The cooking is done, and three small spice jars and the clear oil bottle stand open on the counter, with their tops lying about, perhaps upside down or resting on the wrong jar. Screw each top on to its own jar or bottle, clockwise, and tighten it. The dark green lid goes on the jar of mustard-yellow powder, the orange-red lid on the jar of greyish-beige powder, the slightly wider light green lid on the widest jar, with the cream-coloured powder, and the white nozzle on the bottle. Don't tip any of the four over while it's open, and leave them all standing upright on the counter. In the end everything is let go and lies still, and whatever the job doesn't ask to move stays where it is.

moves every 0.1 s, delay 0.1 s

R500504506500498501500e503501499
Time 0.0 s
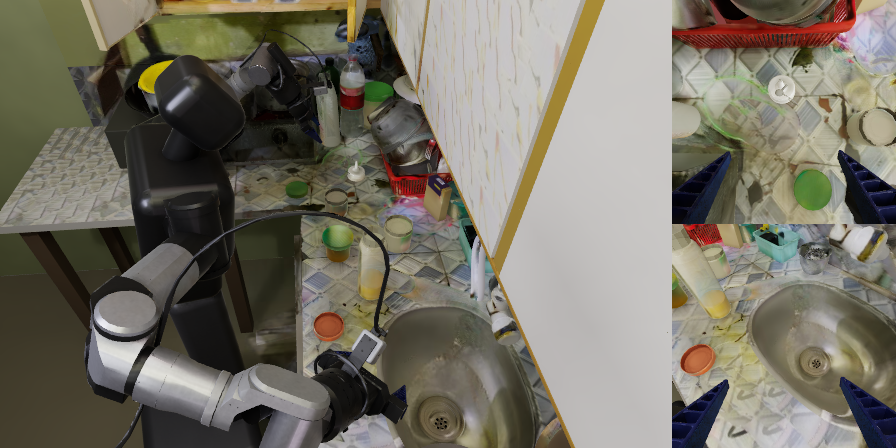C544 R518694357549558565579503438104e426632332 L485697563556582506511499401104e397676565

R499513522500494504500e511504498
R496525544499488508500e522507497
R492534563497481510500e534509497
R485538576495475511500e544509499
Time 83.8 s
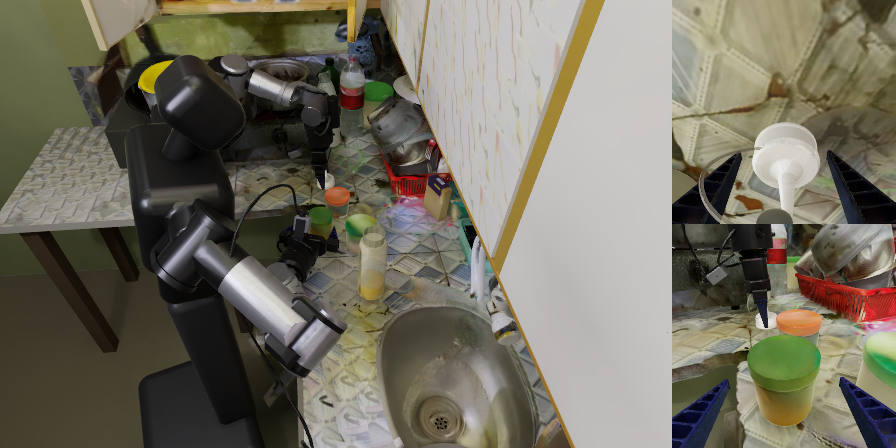C544 R483726489524512596597500476103e486682366 L487742557501600500513500599083e421649563

hold
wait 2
Re500499499
R499500500500500502500e497502497
R497500501500500504500e493505494
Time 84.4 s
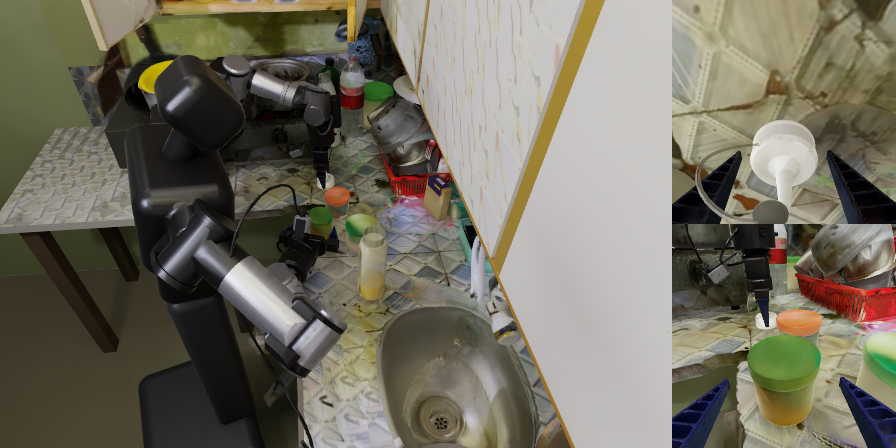C544 R483726489523512596597500476103e485683366 L487742557500600500513500599083e422649562

R497499502500500505500e489508491
R497499502501499506500e485511489
R497497500502500507500e481513487
R500497498502501507500e477513485
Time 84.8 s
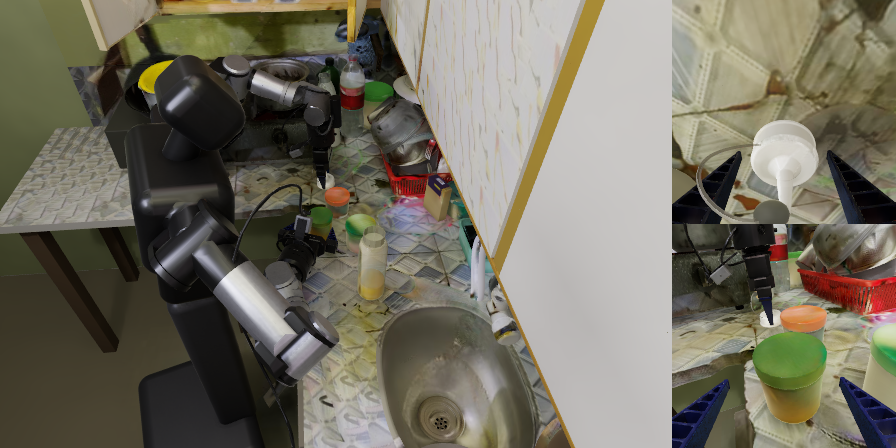C544 R481726489522514597597508477103e480686362 L487742557500600500513500599083e423649562

R501495496502501507500e474513483
R504493492503501507500e470511481
R506491488503501507500e467509479
R509491483503502507500e464507479
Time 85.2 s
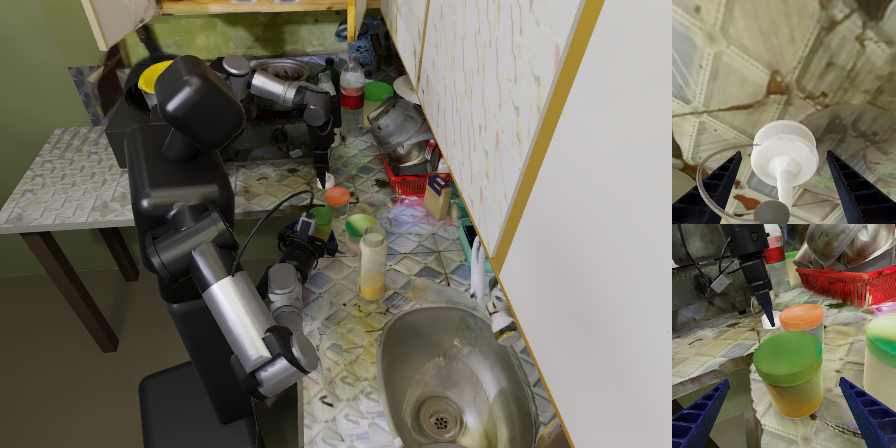C544 R481725487521514597596518477103e469691355 L487742557500600500513500599083e423649562

R511489479504502506500e462504479
R512489474504502504500e461500479
R513488469504502502500e460496480
R512488465503503501500e460492480
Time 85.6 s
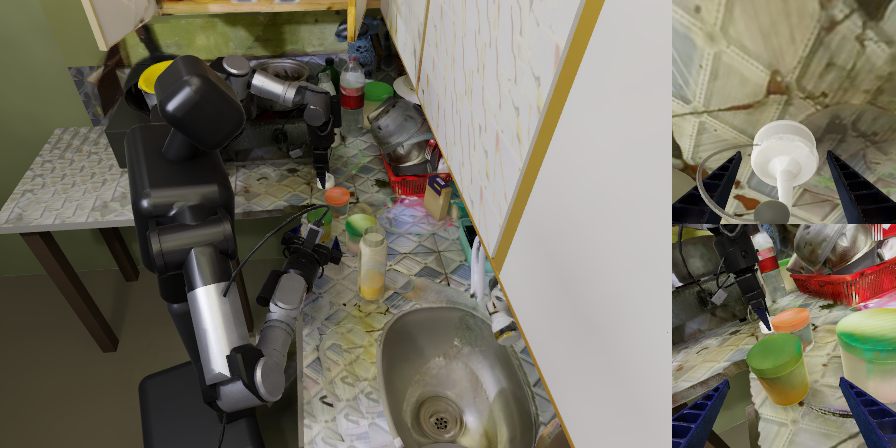C544 R486721476522510597593527477103e452691346 L487742557500600500513500599083e423649562

R510488462502503500500e460489482
R507488461e462486484
R506488461501501498500e465484486
R504488463500501497500e468483488
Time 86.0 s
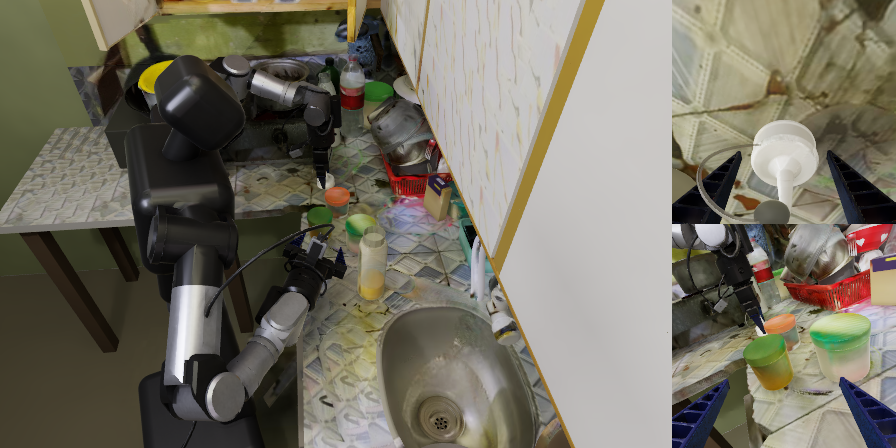C544 R488717462523508597593527475103e438687339 L487742557500600500513500599083e423649562

R501489465500501497500e471482490
R498489469500501497500e475482492
R498490474499500497500e479484494
R497491479499500497500e483487496
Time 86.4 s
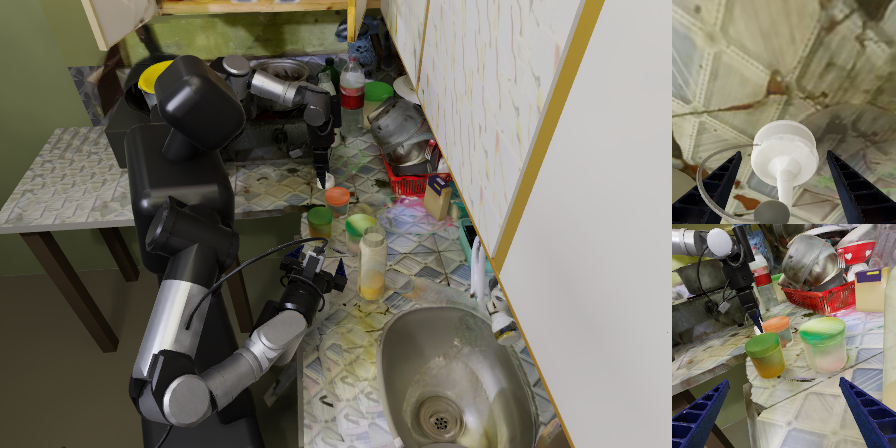C544 R488712449524507597594523475103e427680336 L487742557500600500513500599083e423649562

R498493485e488490497
R498496492499500499500e493494498
R499497497e498498499
R500498499
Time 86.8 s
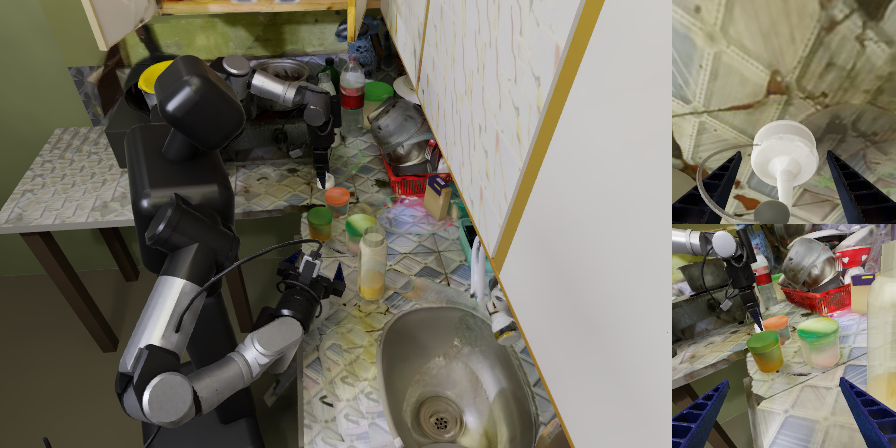C544 R487710444524508597594521474103e423676335 L487742557500600500513500599083e423649562

hold
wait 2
R508498497500501497500e499505502
R528497486498504493500e497512505
R549495472495508489500e495519509
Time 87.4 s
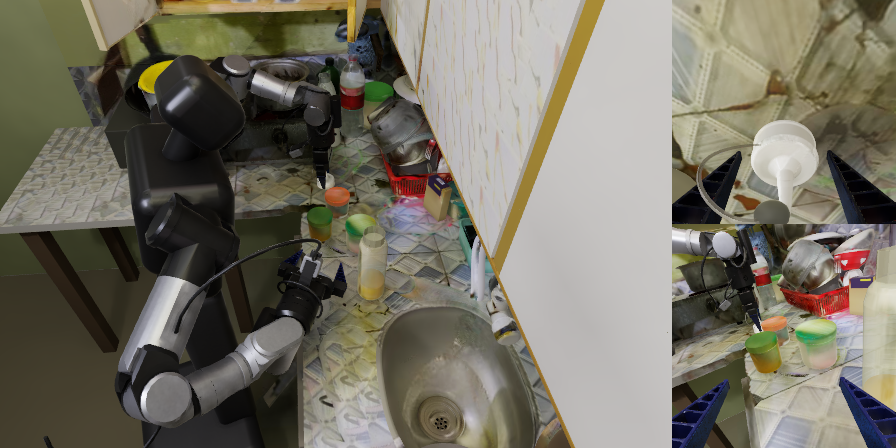C544 R489710442526508596595518473103e422677335 L487742557500600500513500599083e423649562

R561493460493511487500e495523512
R557493457493512489500e495521512
R540494467495510494500e497514508
R517496485498505497500e499506504
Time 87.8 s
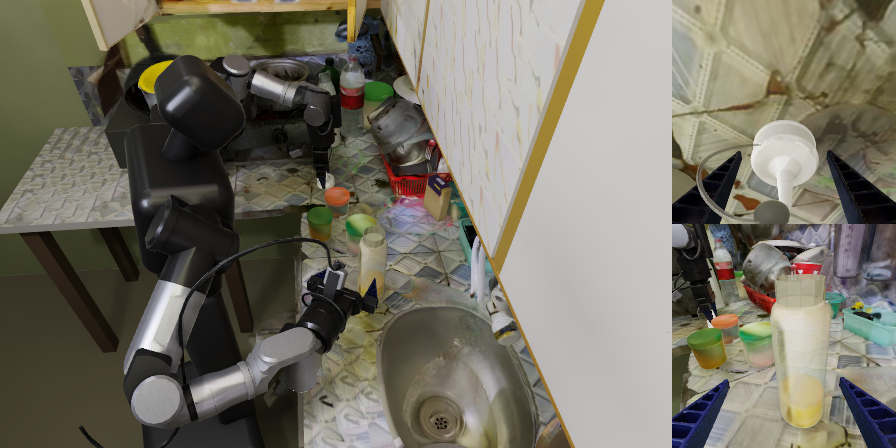C544 R510708427540512591591502459103e420685339 L487742557500600500513500599083e423649562

R504498497
hold
hold
hold
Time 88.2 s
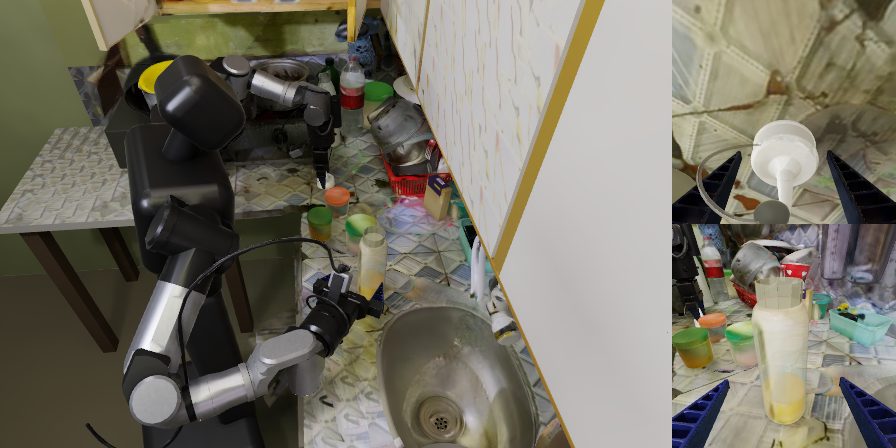C544 R513708425543512589590500457103e421686340 L487742557500600500513500599083e423649562

R503501507e507501499
R511504522501499501500e521503498
R516506539e537505498
R518505546e544503499
R513503542e541500500
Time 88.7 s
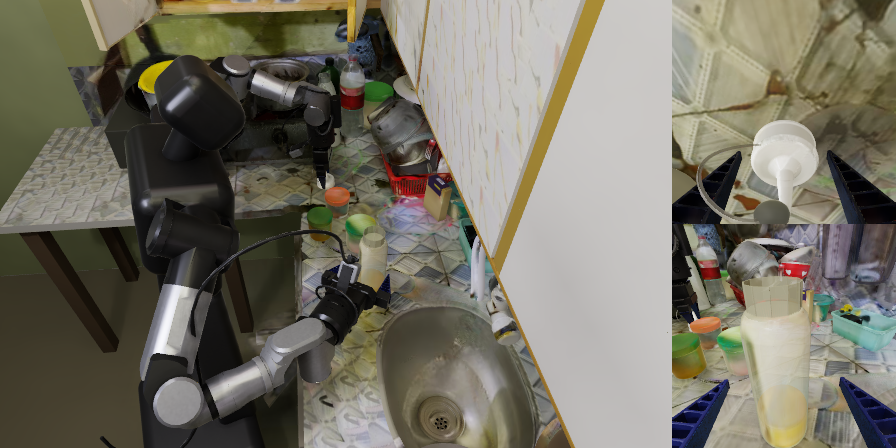C544 R518709435543512589590501457103e429687339 L487742557500600500513500599083e423649562

R507501528499499499500e527498501
R501501512e511499500
R499500504
hold
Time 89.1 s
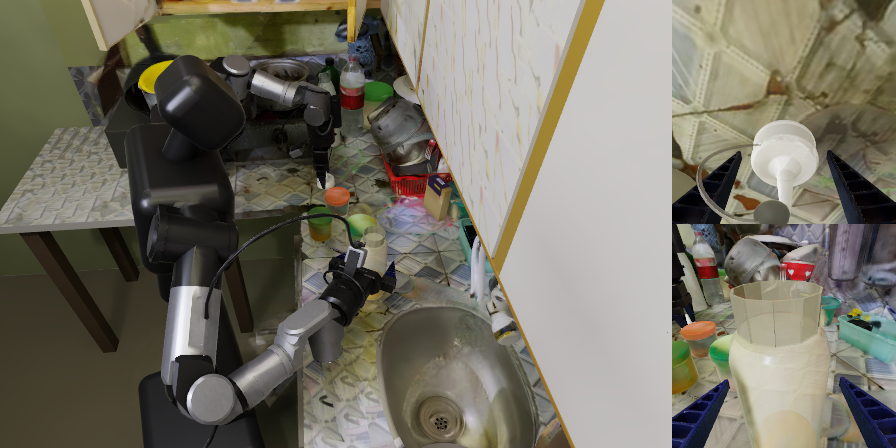C544 R521710444543512590590500457103e439687339 L487742557500600500513500599083e423649562

hold
hold
hold
R499499500500500500460 L500500500500500500460
R500499500500500500460 L500500500500500500460
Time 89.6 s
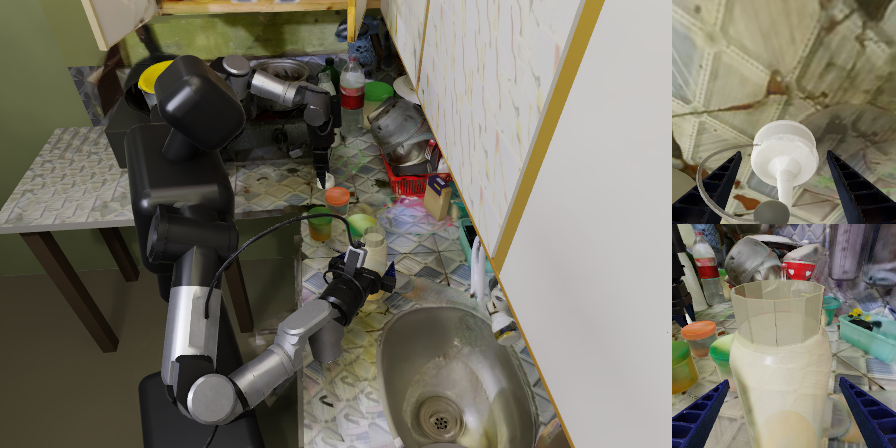C544 R521710444542512590590500457097e440687339 L487742557500600500513500599077e423649562

R500500500500500500460 L500500500500500500460
R500501500500500500460 L500500500500500500460
R500501500500500500460 L500500500500500500460
R500500499500500500460 L500500500500500500460
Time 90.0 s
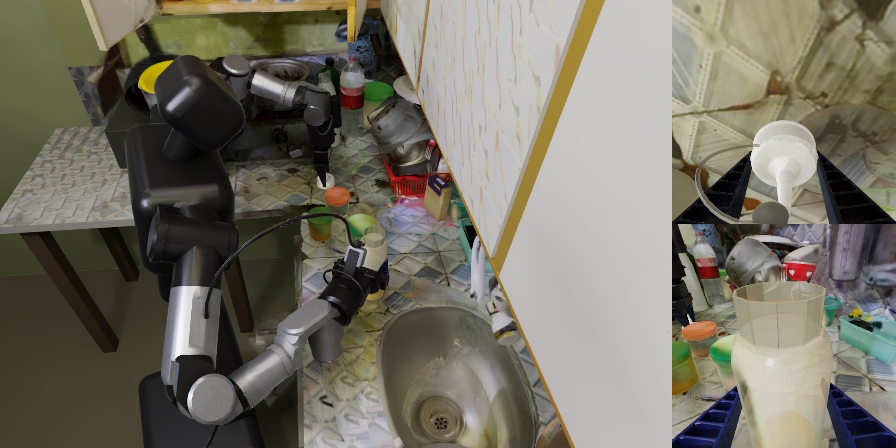C544 R521710445542512590590500457069e440687339 L487742557500600500513500599060e423649562

R500500499500500500460
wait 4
R496499504500499500490
R492497508500497500490
R489495511500496500490
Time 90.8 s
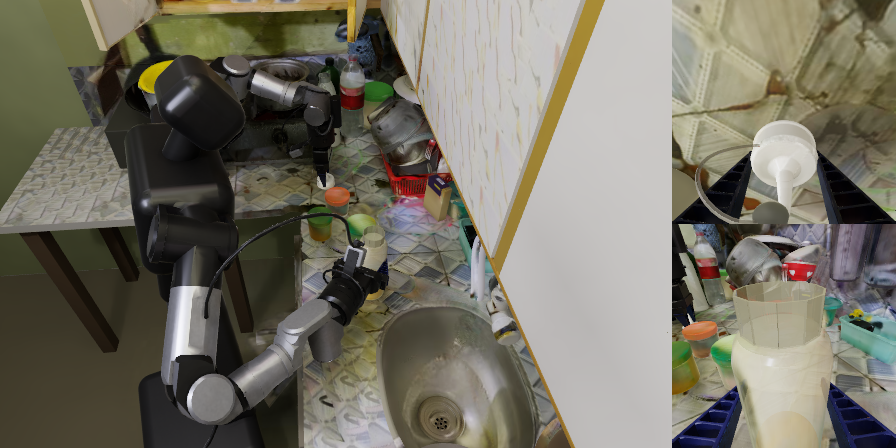C544 R520710445542512590591500458069e440687339 L487742557500600500513500599060e423649562

R489493512500495500490
R489493512501495500490
R489493512501496500490
R489494512500496500490
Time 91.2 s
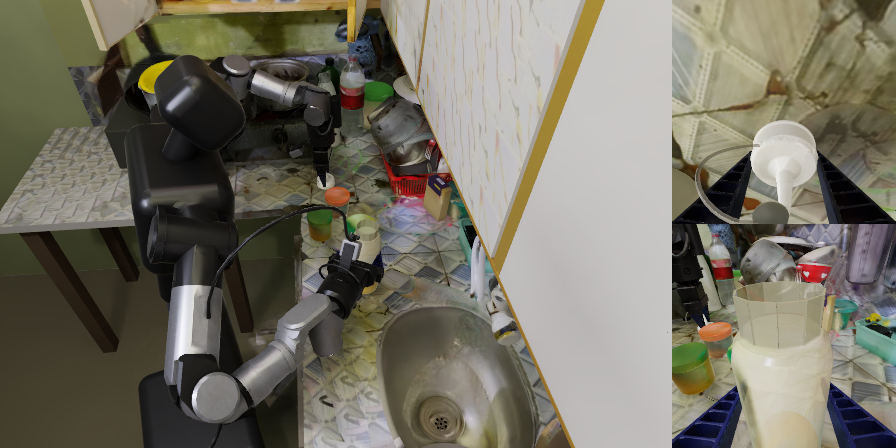C544 R516708449536512592593500463069e442685339 L487742557500600500513500599060e423649562

R492495508500497499490
R492497508500497499490
R490498510500496500490
R488498513500495500490
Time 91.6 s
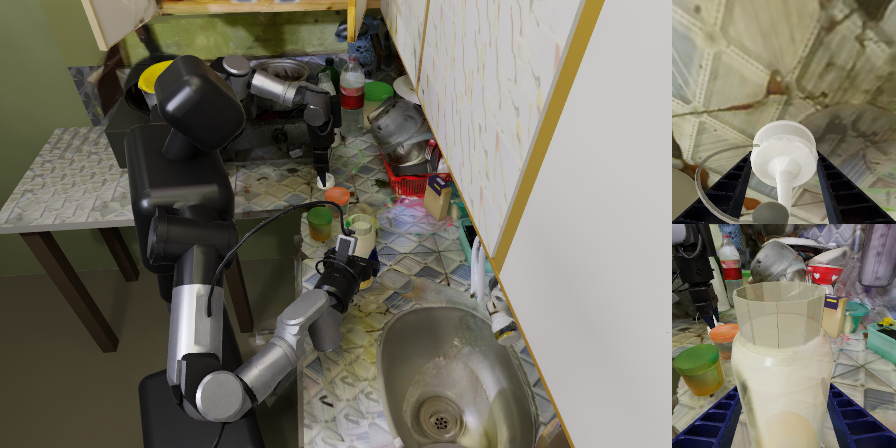C544 R513707452532513594595500467069e443685339 L487742557500600500513500599060e423649562

R488498513501495500490
R487499512501495500490
R488499512500495500490
R489498511500495500490
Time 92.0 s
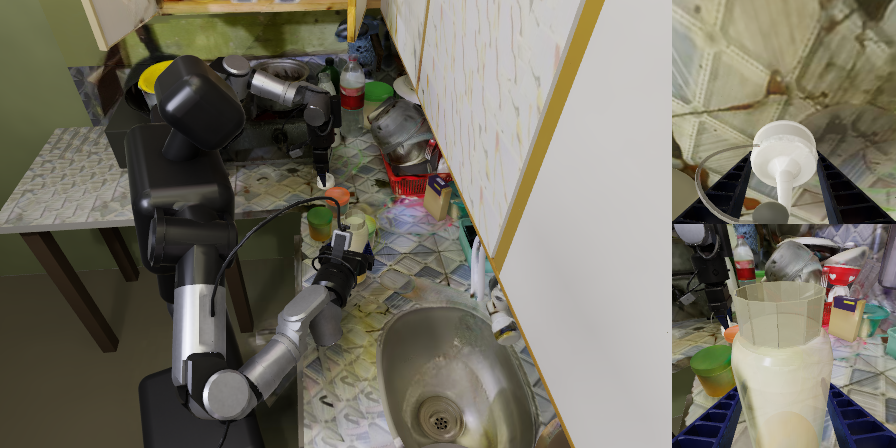C544 R509707457526512596596500474069e446685340 L487742557500600500513500599060e423649562

R489498511500496500490
R489499511500496500490
R488498512501495499490
R488498512501495499490
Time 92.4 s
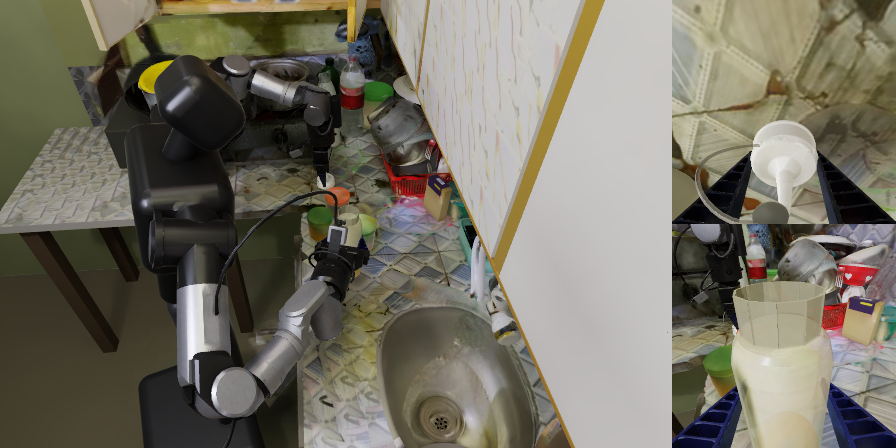C544 R504707461520513597598500479069e449685340 L487742557500600500513500599060e423649562

R489499512500495500490
R489499511500495500490
R489499510500496500490
R493499507
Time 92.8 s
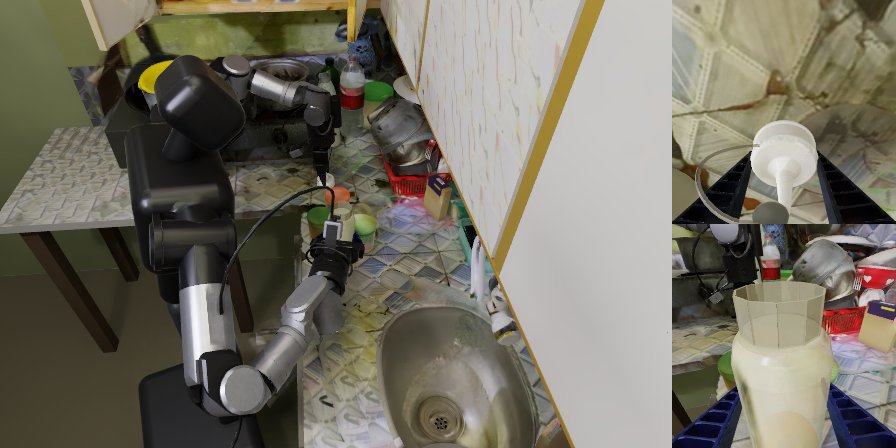C544 R500707465514512598599500486069e451686342 L487742557500600500513500599060e423649562

R494499506500498500490
R493501507500497500490
R492502507500497500490
R494502506501497500490
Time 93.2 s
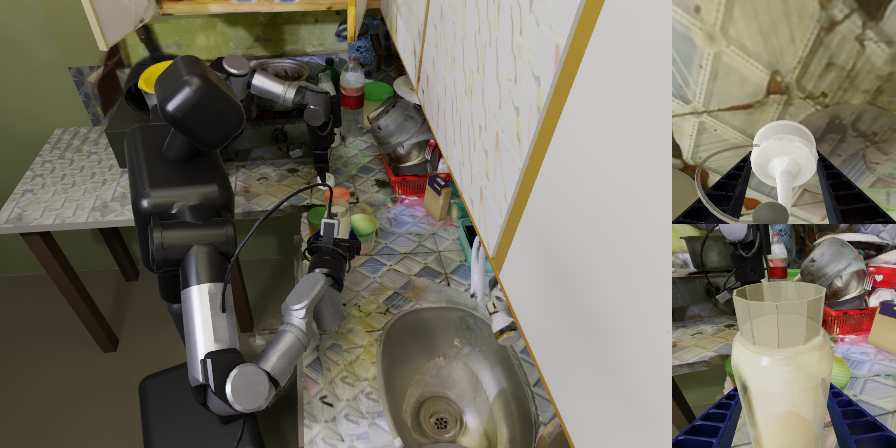C544 R498707467511513599599500489069e453686342 L487742557500600500513500599060e423649562

R494502506
R495501506500498500490
R495501505
R496500505
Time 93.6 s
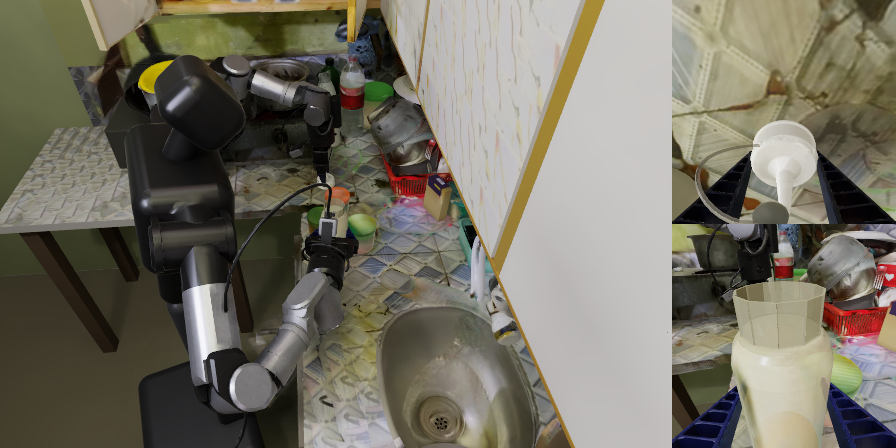C544 R496708469508512599600500492069e454688344 L487742557500600500513500599060e423649562

R496501505500498500490
R496499504
R497500503
R496500504501499500490
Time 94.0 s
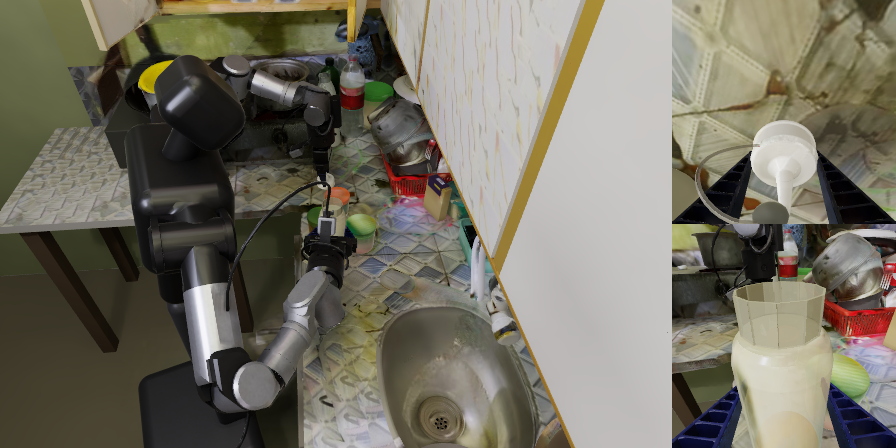C544 R494709471506513599600500493069e455689344 L487742557500600500513500599060e423649562

R496500504
R497500503500498500490
R497500503
R497500504
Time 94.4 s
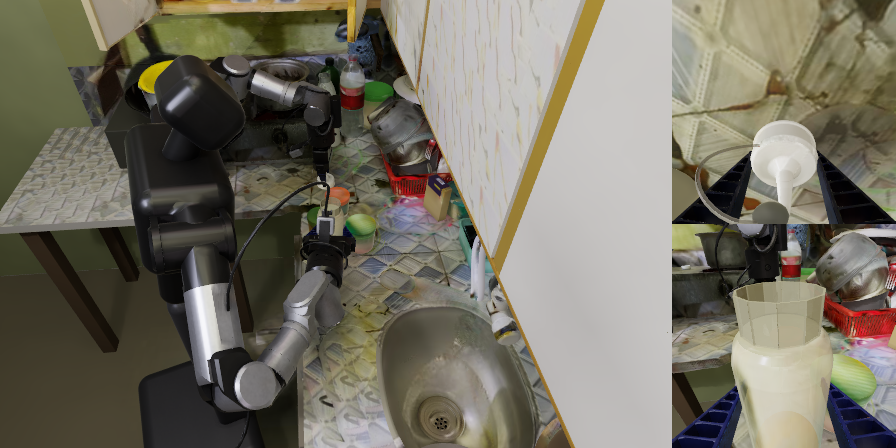C544 R493709472505512599600500495069e455689345 L487742557500600500513500599060e423649562

R496501504
R496500504501498500490
R496500503
R498500502
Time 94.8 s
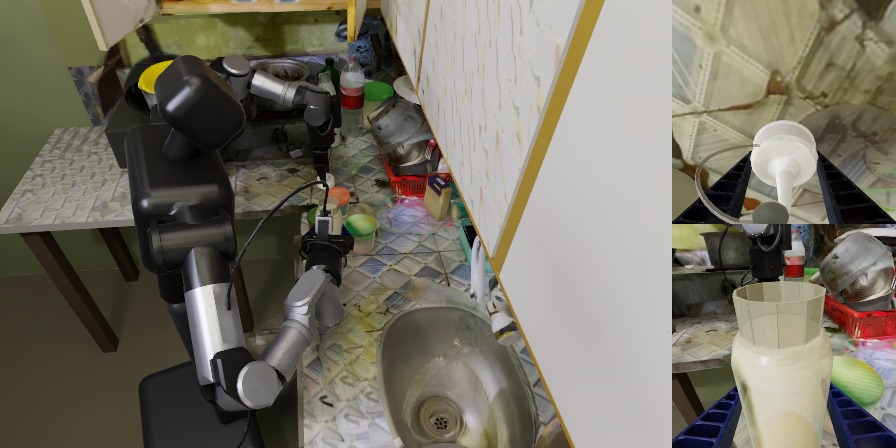C544 R492710473503512599600500497069e455690346 L487742557500600500513500599060e423649562

R498500502
R498500501
R498500501
hold
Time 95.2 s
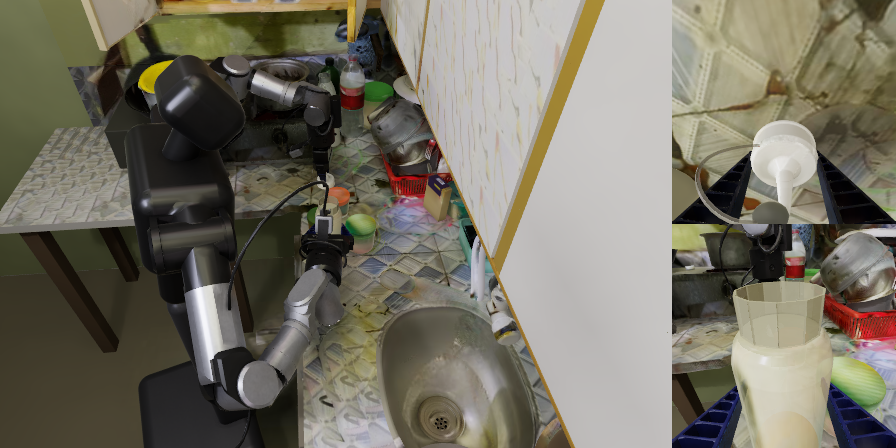C544 R492710473503512599600500497069e455690346 L487742557500600500513500599060e423649561

L507489491501505499490e503496498
L524458468504518497490e512486492
L541419443510533492490e521473485
L545391430516542488490e524462478
L534384433521541487490e521459475
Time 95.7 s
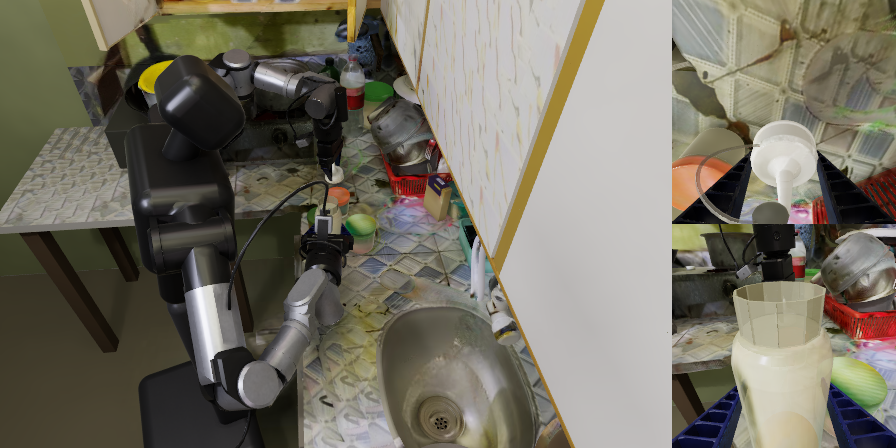C544 R492710473503512599600500497069e455690346 L497720543507599510543488590060e428642558

L521397446522534486490e516463476
L510432466515521489490e508475484
L502472486507509495490e503490493
L500494497
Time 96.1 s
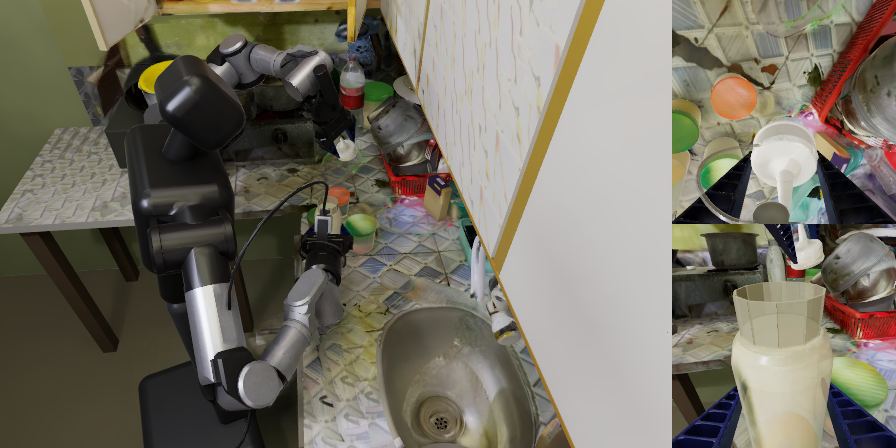C544 R491710473503512599600500497069e455690346 L504686525529592526569461561060e433630550

hold
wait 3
L500500488497499501490e505499495
L498500457490496505490e517495481
L493497421484492509490e530490463
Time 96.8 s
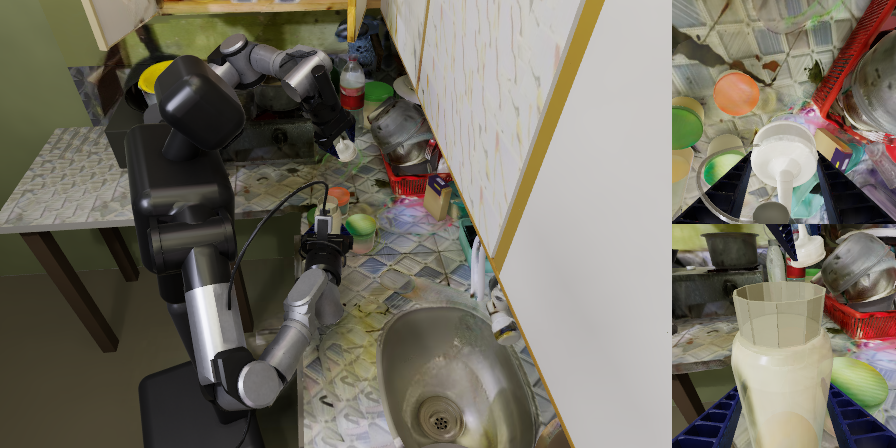C544 R491710473503512599600500497069e455690346 L504686520527593524570464562060e436629547

L485494399482490513490e535487450
L476493397484489516490e531487444
L473492414489490515490e522489449
L480494446494494509490e512493466
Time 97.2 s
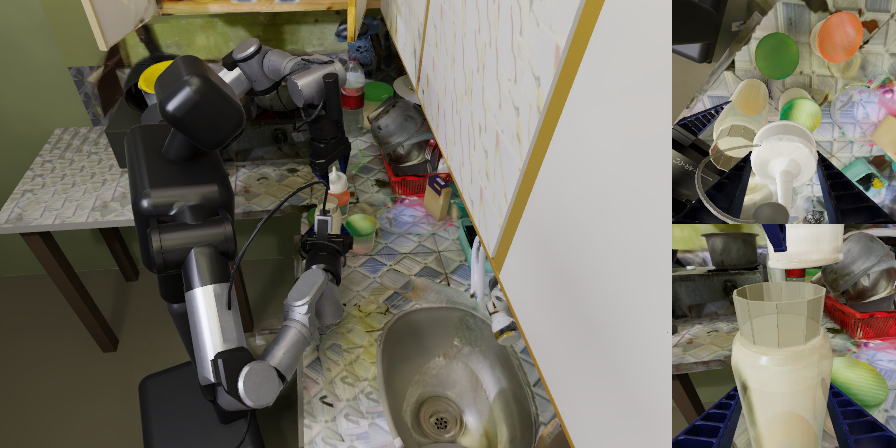C544 R491710473503512599600500497069e455690346 L495684480506600503564494577060e447625530

L492497479498497503490e504496487
L500499497
L501499500
hold
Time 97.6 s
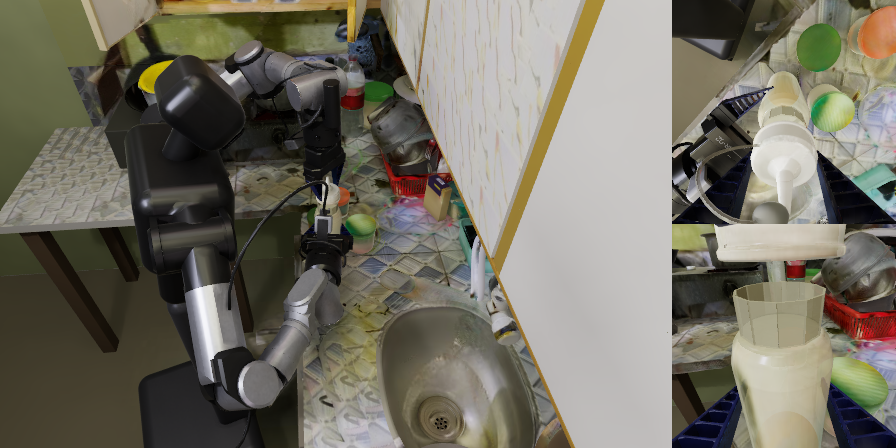C544 R491710473503512599600500497069e455690346 L492683471501600500561499579060e450624522

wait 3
L499506501
L497511502
L498515503
L500516502
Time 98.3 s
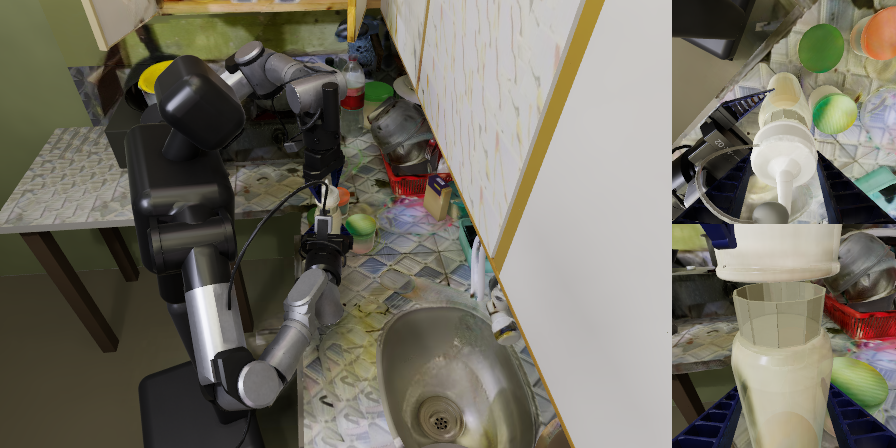C544 R491710473503512599600500497069e455690346 L491685471501600500561500579060e450625523

L500516501
L500516500
L501515499
L500510500
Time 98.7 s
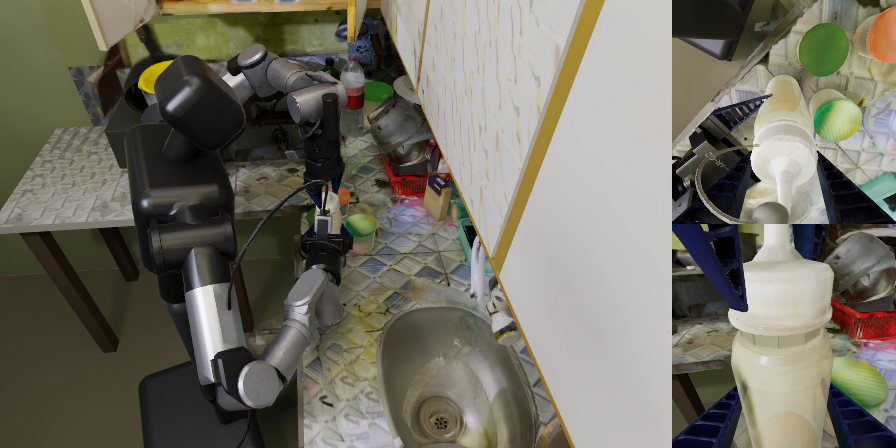C544 R491710473503512599600500497069e456690346 L491691471500600500561500579060e450627524

R500500500500499500506 L500504499500514500490
L501501499500528500490
L501500499499531500490
L501500499499531500490
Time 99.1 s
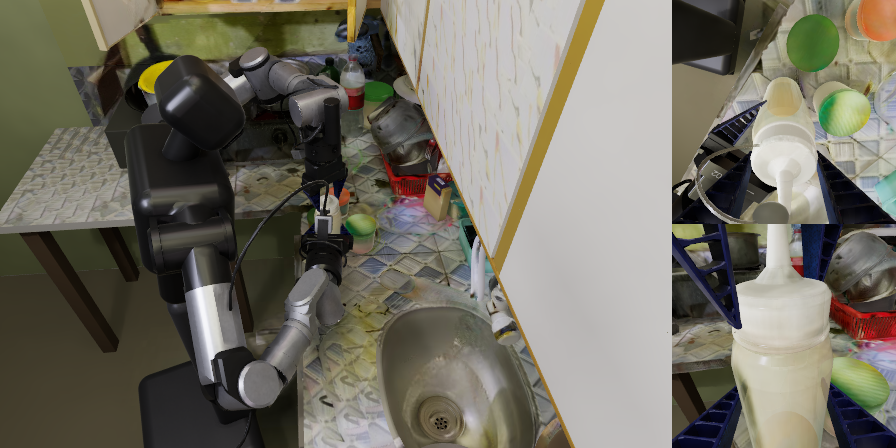C544 R491710473502512599600500498069e456690346 L491693471500600501580499561060e451629525

L500500499499531500490
L500500499499531500490
L500500499500532500490e500498497
L500500499500532500490e500496496
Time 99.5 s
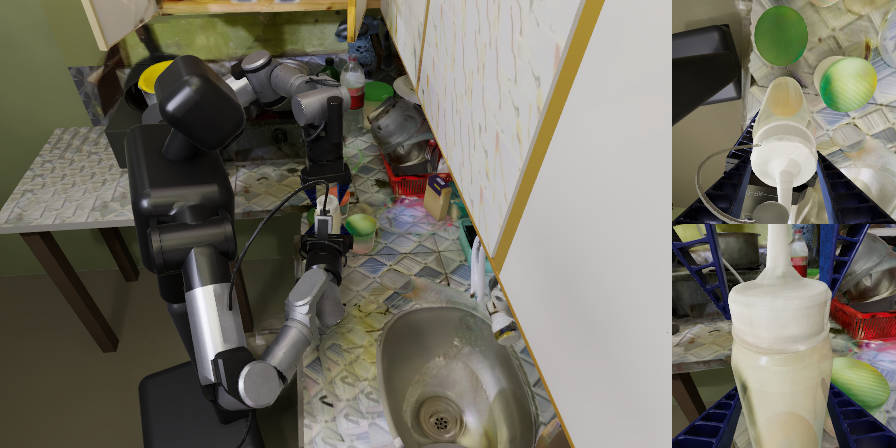C544 R491710473502512599600500498069e456690346 L491693471500600500598500518060e452631525

L500500499500531500490
L500500499500531501490
L500500498500531501490
L500500498499531500490
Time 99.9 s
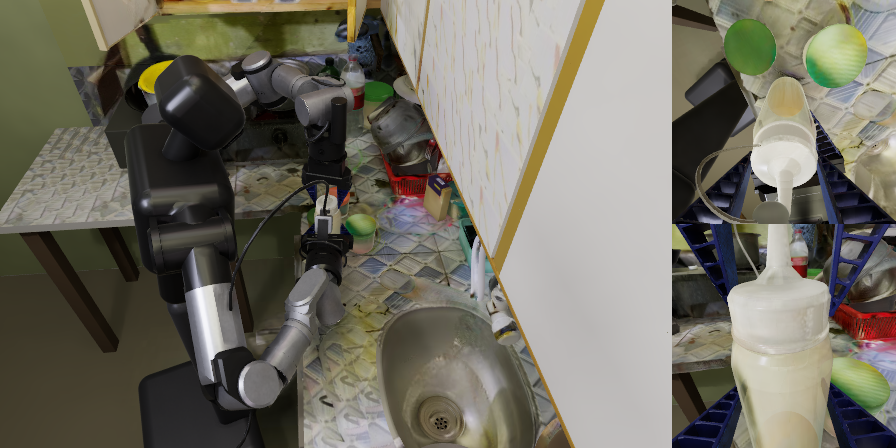C544 R491710473502512599600500498070e456690346 L491693471500600501596500471060e452631523

L500500499499532500490e500496497
L499500499499532500490e499495496
L499500500500531500490
L499500500501532500490
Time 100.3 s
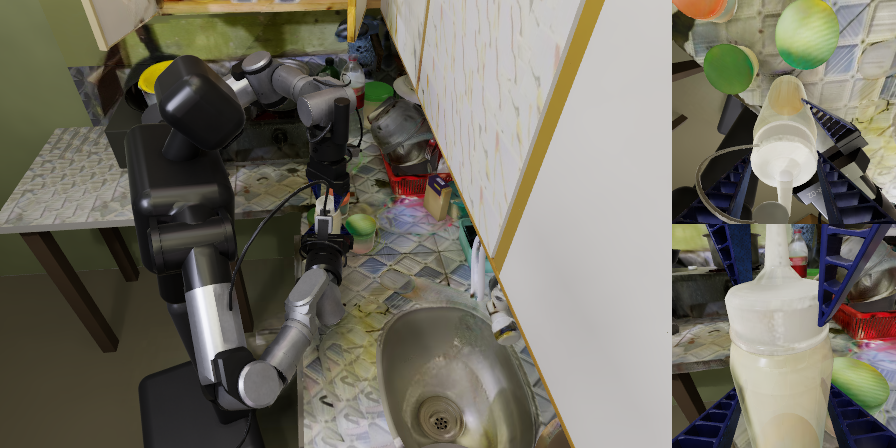C544 R491710473502512599600500498069e456690346 L492693471501600499571499430060e453630522

L499500500501532501490
L499500500500532501490
L499500501500532501490e499495497
L498500501500531500490e499493497
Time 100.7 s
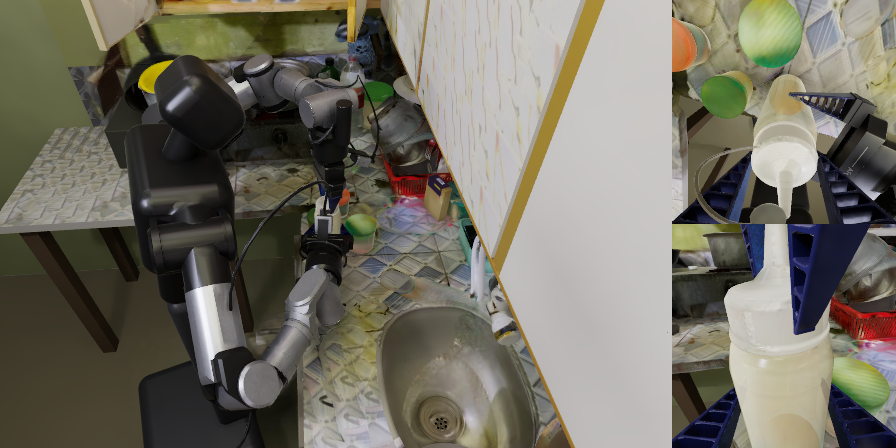C544 R491710473502512599600500498069e456690346 L492693470500600499531499405060e454631520

L499501503501531500490
L498501503501532500490
L498501502501532501490
L498501501501532501490
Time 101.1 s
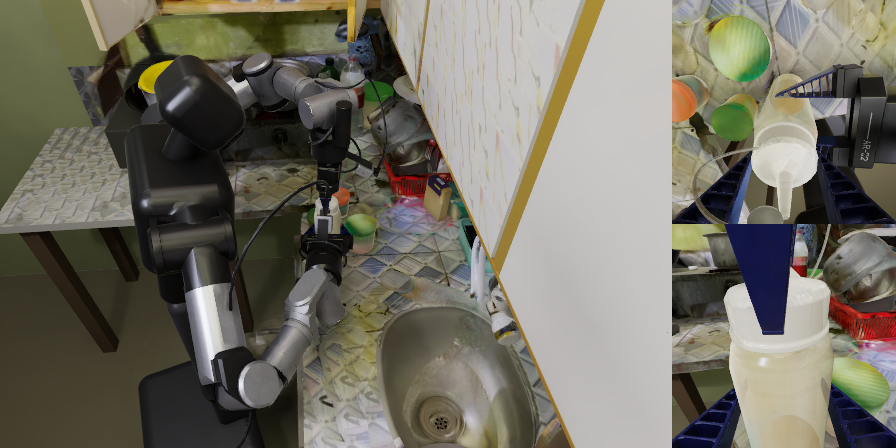C544 R491709473502512599600500498069e456690346 L492693471501600499479500402060e453630519

L498501501501532501490e499496498
L498501502501532501490e498494499
L498501504501532500490
L498501503501532500490
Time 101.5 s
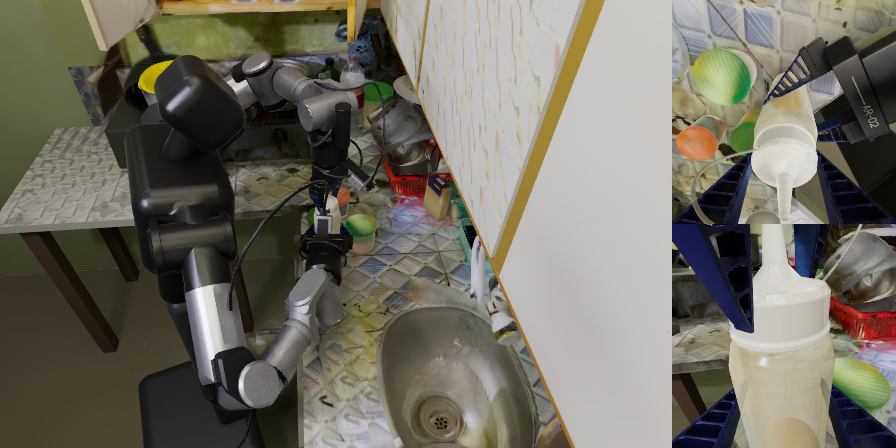C544 R491709474502512599600500498070e456690346 L492693470501600499436500423060e454629518

L498502503501532501490
L497502502501532501490
R501501500500500500490 L497502502501525501490
L497502502501519501490e498495501
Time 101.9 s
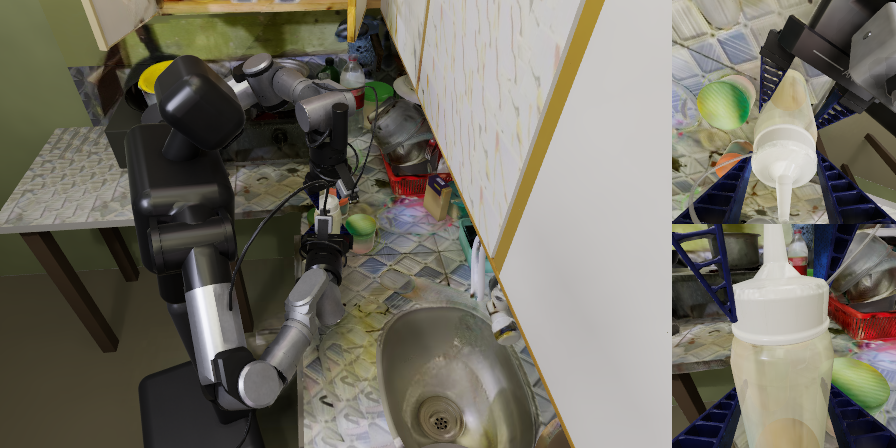C544 R491709474502512599600500498069e456690346 L492693470501600499410500456060e454630518

L497502502501518501490e497493501
R501501499499501500504 L498502504502517500490
R500501499499500500490 L497502506502510500490
R499501500500500499493 L497502505502503501490
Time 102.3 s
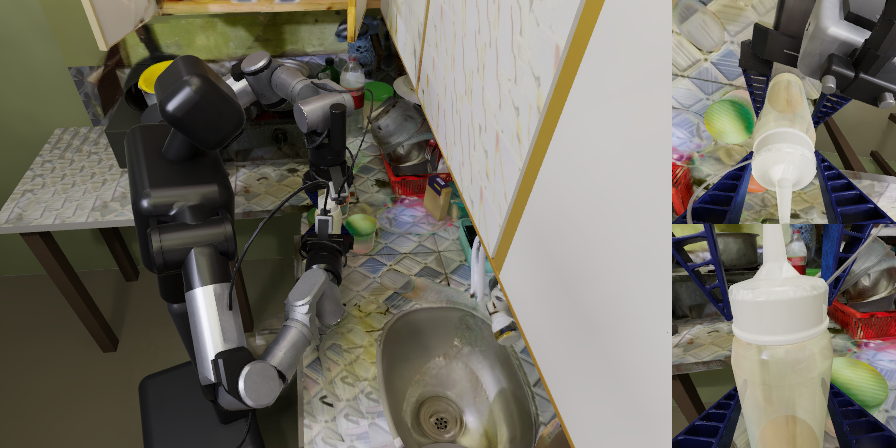C544 R492709473503512599600500497070e456690346 L492693469501600498403501475059e453628518

R500501500500500500535 L498502505502501501522
R500501500500500500535 L498501505502500501522
R499500500500500500524 L499501502500500500519
R498499500500499500505
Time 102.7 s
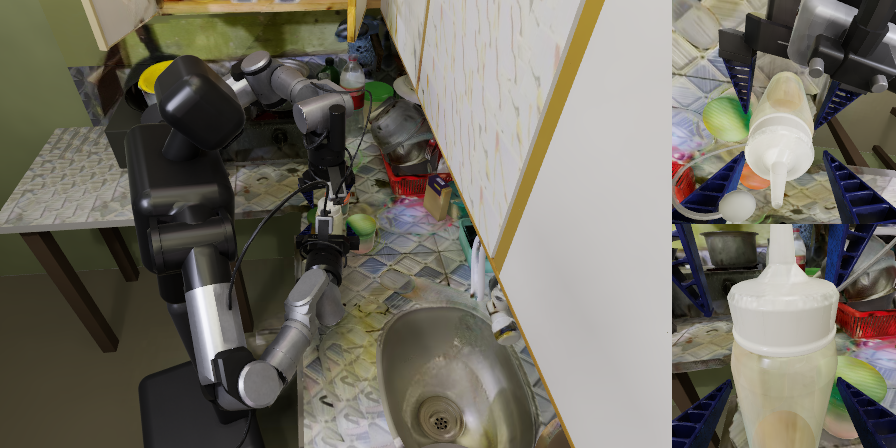C544 R492710473503512599600500497100e456690346 L491693471500600500403500477077e453628518

R498499500
R498499501
R498499501
R498497495 L501494500
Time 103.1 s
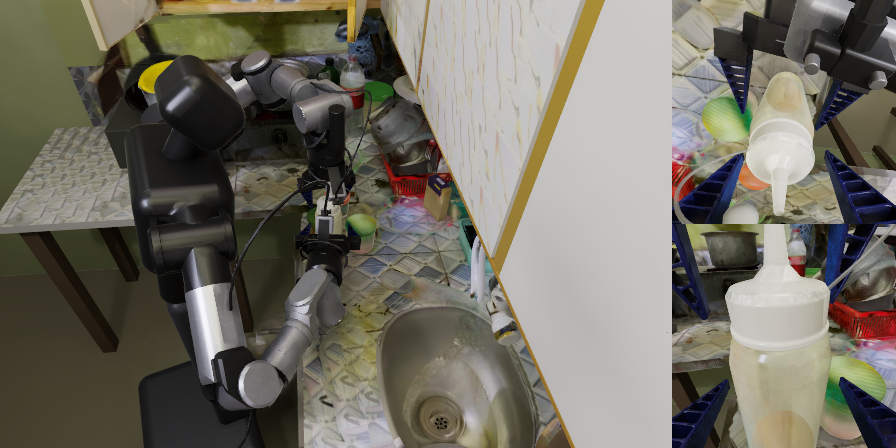C544 R492710473503512599600500497103e456690346 L491693471500600500403500477079e453628519

R497495490 L501488500
R497494487 L501484500
R497494487 L500484500
R497494487 L500485500
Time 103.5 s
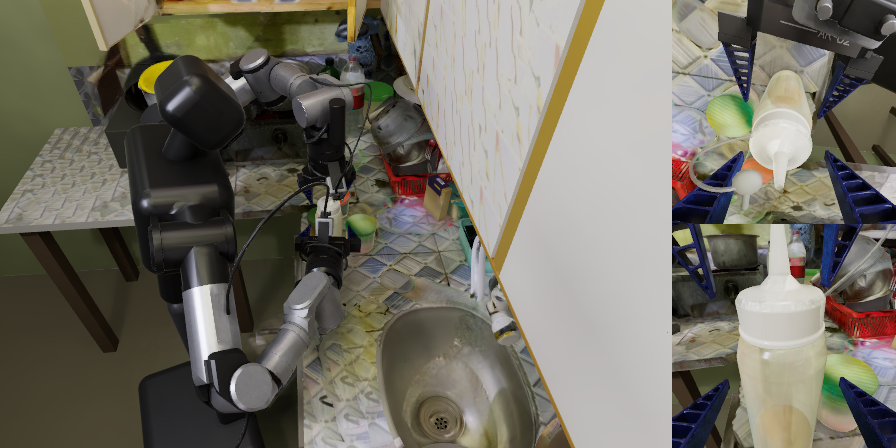C544 R492708469503512599600500497103e453689344 L491689471500600500403500477079e452627518

R497494487 L501484500
R497494487 L501485500
R498495489 L500487499
R497495491 L500489499e496489494
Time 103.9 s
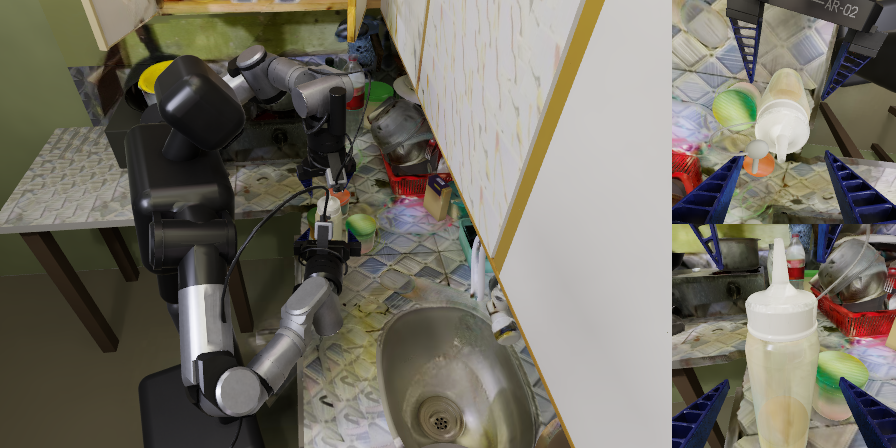C544 R492706463503512599600500497103e449686341 L491683471500600500403500477079e451624517

R497496491 L500489499e496489494
R497496492 L501490501
R498496493 L500491501
R497496493 L500491500
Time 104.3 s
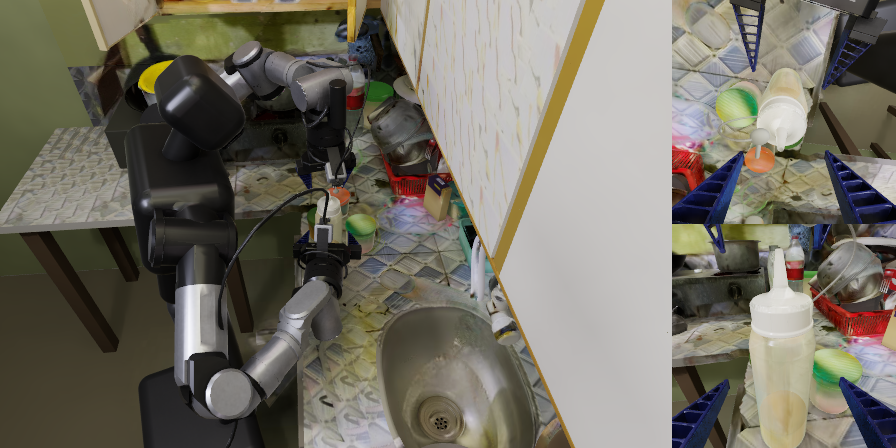C544 R492704460503512599600500497103e446685339 L491679471500600500403500477079e450621515

R497497494 L500492499
R497497495 L500493499
R497497495 L500494499
R497497496 L500494499
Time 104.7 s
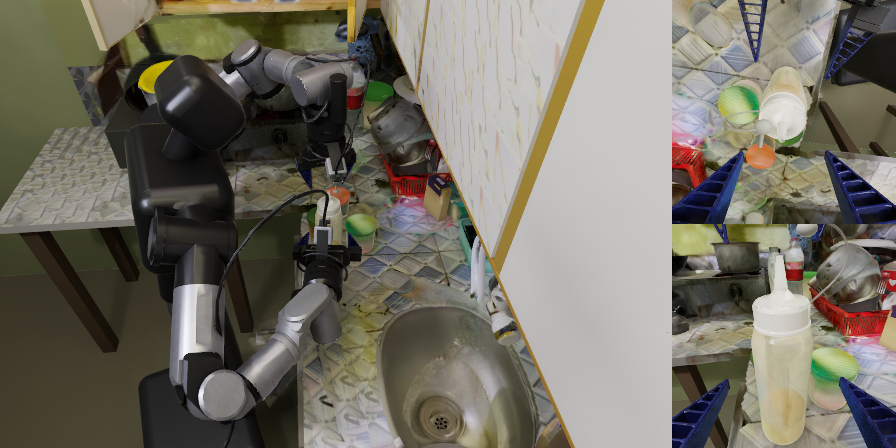C544 R492703457503512599600500497103e445684339 L491677471500600500403500477079e450620515

R497498496 L500495499
R497498497 L500495499
R497498497 L499495499
R497498497 L499495499
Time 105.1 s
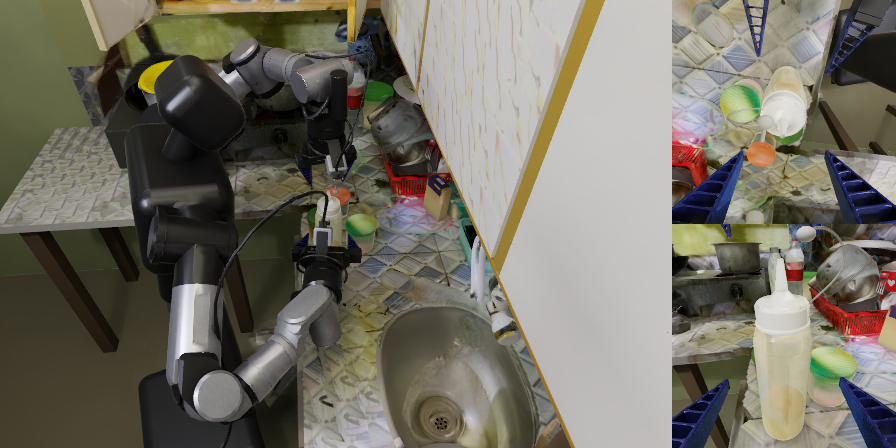C544 R492703456503512599600500497103e443683338 L491675471500600500403500477079e450619514

R497498497 L500496499
R497497498 L500496499
R497497498 L500495499
R497498497 L500495499
